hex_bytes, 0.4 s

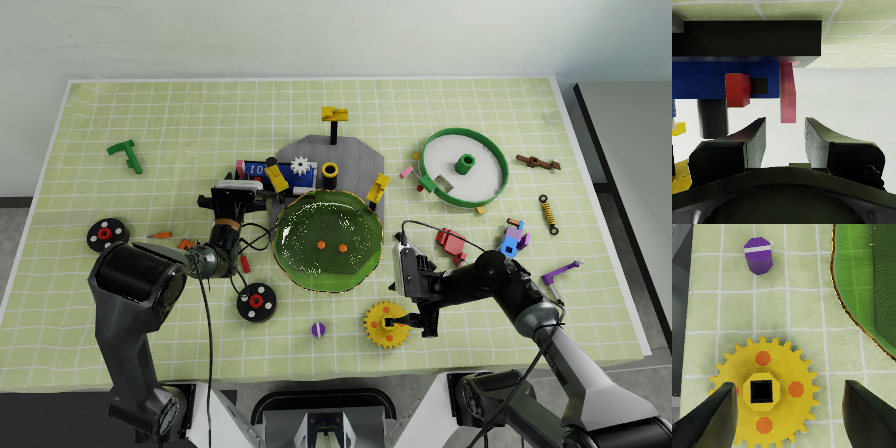R 140 749 170, -54 84 -2, -3 0 100, 56. L -194 783 458, 4 24 97, -100 -1 4, 30. Camera 868, 3 91 41, 100 -3 0

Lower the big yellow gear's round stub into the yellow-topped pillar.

7577708A68227DD80072C800800800800800800B23
